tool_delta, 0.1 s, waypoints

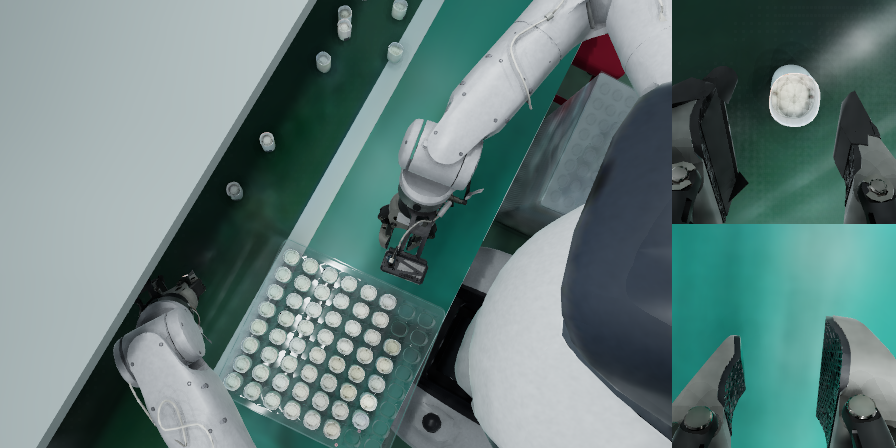R 112 917 134, -13 92 -38, -94 1 34, 34. L -281 941 61, -18 89 41, 88 -4 47, 41. Camera 1011, 0 98 18, 100 0 0

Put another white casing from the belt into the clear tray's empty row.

R381546447498502502499 L501504500516497464502
